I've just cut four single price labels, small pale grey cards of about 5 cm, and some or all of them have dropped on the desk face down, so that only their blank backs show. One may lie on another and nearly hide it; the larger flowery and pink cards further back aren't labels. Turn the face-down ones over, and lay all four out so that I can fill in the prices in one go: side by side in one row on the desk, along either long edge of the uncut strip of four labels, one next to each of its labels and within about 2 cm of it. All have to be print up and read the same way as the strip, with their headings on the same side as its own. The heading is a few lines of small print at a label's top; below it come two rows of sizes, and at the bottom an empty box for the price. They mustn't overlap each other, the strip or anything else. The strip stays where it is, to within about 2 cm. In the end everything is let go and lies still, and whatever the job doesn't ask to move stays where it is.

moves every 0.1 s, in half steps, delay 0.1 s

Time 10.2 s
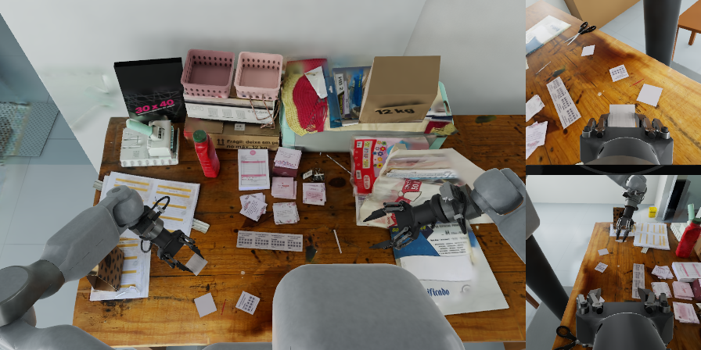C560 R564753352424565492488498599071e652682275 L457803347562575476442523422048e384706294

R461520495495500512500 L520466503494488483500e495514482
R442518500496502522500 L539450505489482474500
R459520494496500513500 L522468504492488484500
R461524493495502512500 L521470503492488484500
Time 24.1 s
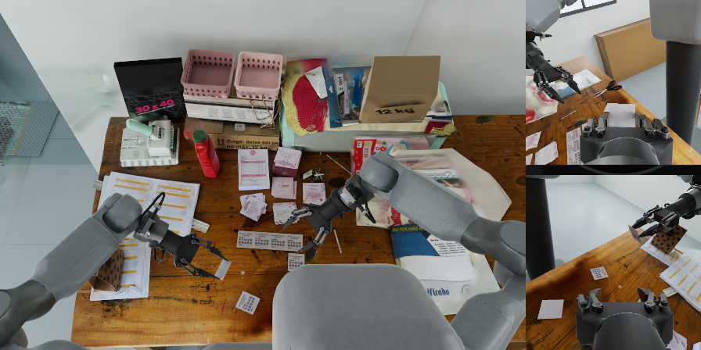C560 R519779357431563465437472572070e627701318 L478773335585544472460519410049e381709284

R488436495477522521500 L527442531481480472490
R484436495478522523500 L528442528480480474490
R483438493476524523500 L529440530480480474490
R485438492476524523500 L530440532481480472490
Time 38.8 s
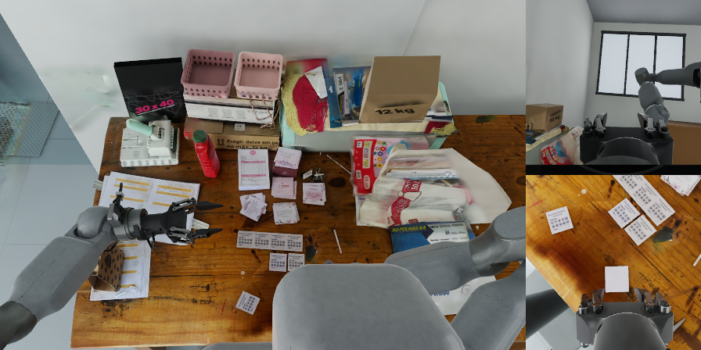C560 R543813326487599511564500577060e625682322 L480727351599484506504490401061e377706272

R493508504e472482521
R497506504
R496506505
R495508503
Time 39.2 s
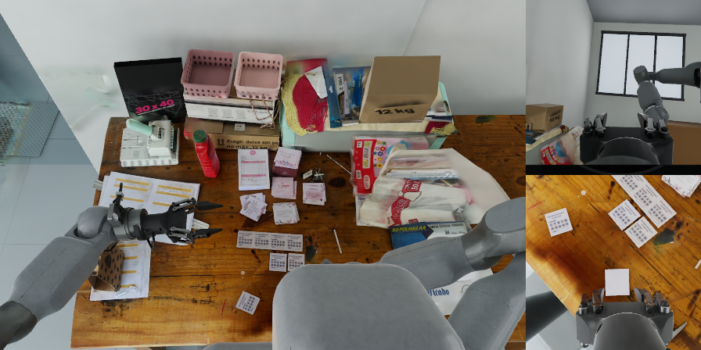C560 R541814327487599511564500577060e621680325 L480727351599484506504490401061e377706272

R495508503e479490515
R494508501e477488516
R496506505
R494508505
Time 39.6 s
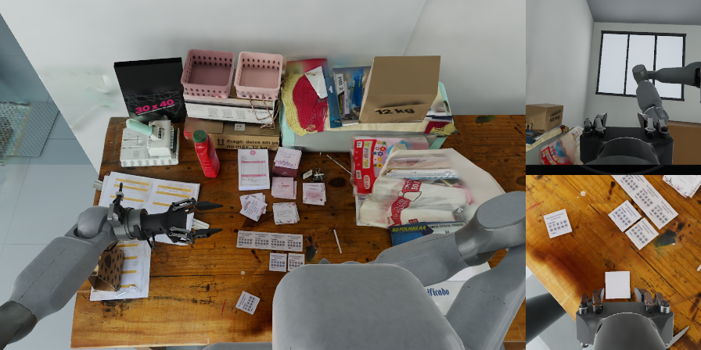C560 R540815328487599511564500577060e618679327 L480727351599484506504490401061e377706272

R495506503
R494508501
R492508502e483496511
R492508502e481494512
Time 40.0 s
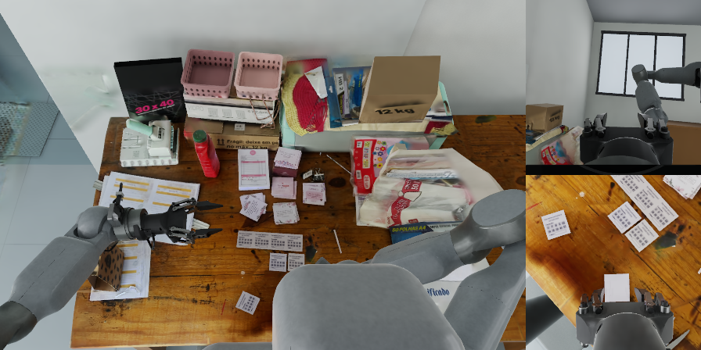C560 R539816329487599511564500577060e616679329 L480727351599484506504490401061e377706272

R496506502
R496506505
R496508505
R493510504
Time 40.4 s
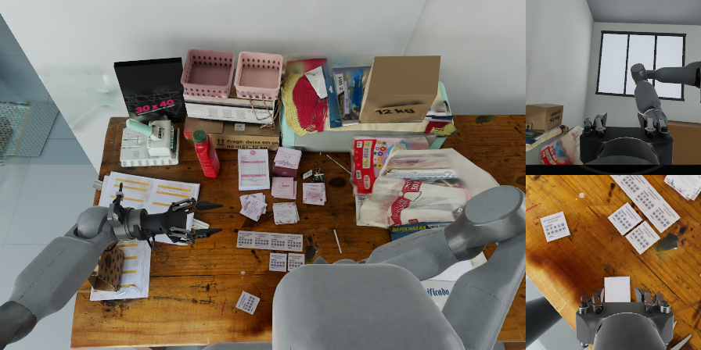C560 R538817330487599511564500577060e614679330 L480727351599484506504490401061e377706272

R494508501
R495508498
R496510497
R497510499
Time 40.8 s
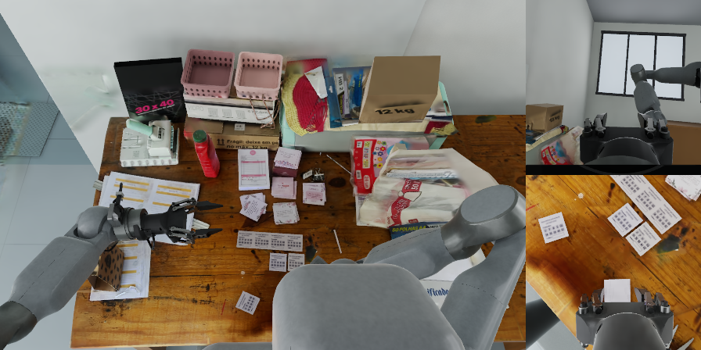C560 R538819331487599511564500577060e613680331 L480727351599484506504490401061e377706272

R497510499
R497508499
R498508496
R498508496
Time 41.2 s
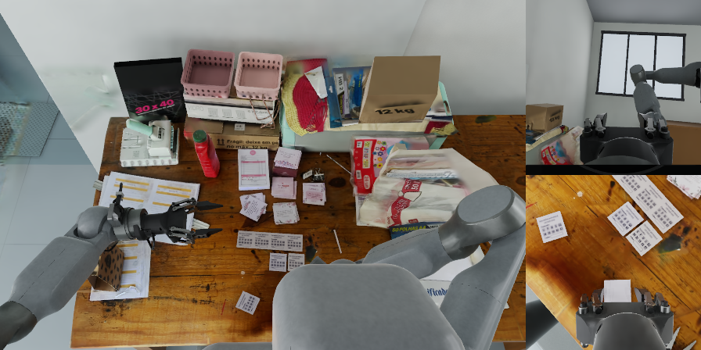C560 R537820331487599511564500577060e612681332 L480727351599484506504490401061e377706272

R498508496
R499508498
R499510498
R501510497
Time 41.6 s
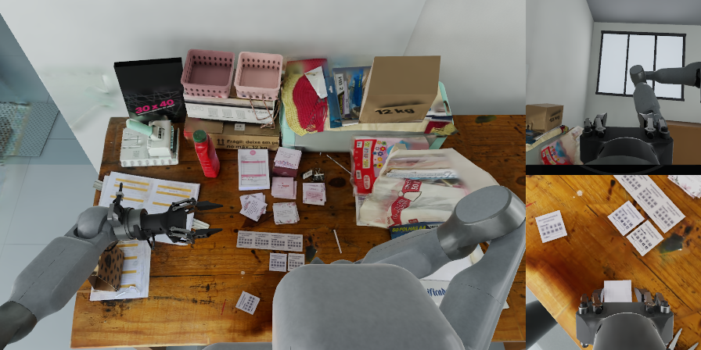C560 R537821331487599511564500577060e612682332 L480727351599484506504490401061e377706272

R500500500
hold
R500498500
hold
R500500500500500500482
R500500500500500500482
R500500500500500500488
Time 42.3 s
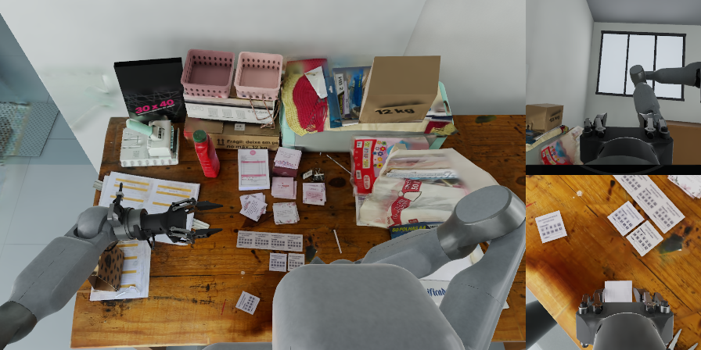C560 R537821331487599511564500577053e612682332 L480727351599484506504490401061e377706272

R502500499500500500493
R502500499500500500493
R502500499500500500493
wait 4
R499486498
R499474498
R495466503502498517490 L501506497494500501500
